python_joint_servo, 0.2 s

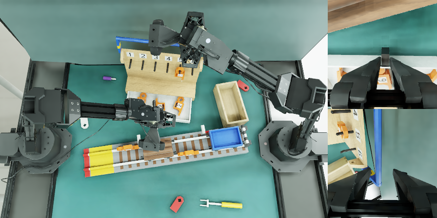R joints -21 19 -40 -31 98 -24, 263 -72 342, 50 -6 -86, 86 -10 51, 33. L joints 9 24 9 13 54 97, 100 38 38, 19 -3 -98, 11 99 -1, 12. Camera -198 26 1035, 33 -2 -94, -1 -100 1
right.servo_j([-0.368, 0.337, -0.705, -0.533, 1.708, -0.420])
right.gripper.move(0.033)
left.servo_j([0.156, 0.412, 0.160, 0.234, 0.951, 1.700])
left.gripper.move(0.012)

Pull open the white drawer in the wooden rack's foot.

right.gripper.move(0.034)
left.servo_j([0.143, 0.433, 0.165, 0.226, 0.942, 1.696])
left.gripper.move(0.028)
